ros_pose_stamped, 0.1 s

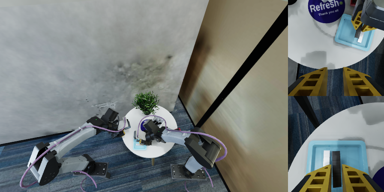R 177 -5 39, 1 62 -78, 100 2 3, 12. L 209 114 115, 16 -47 -87, -94 -33 1, 20. Camera -110 -50 884, 64 3 -77, 3 -100 -2
right_pose: {position: {x: 0.1766, y: -0.0046, z: 0.0389}, orientation: {x: -0.659, y: -0.677, z: -0.240, w: 0.224}}
right_gripper: {position: 0.0115}
left_pose: {position: {x: 0.2091, y: 0.1141, z: 0.1150}, orientation: {x: 0.789, y: -0.559, z: 0.207, w: 0.150}}
left_gripper: {position: 0.0195}

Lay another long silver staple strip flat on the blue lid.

right_pose: {position: {x: 0.1824, y: -0.0037, z: 0.0240}, orientation: {x: -0.671, y: -0.672, z: -0.232, w: 0.210}}
right_gripper: {position: 0.0043}
left_gripper: {position: 0.0188}
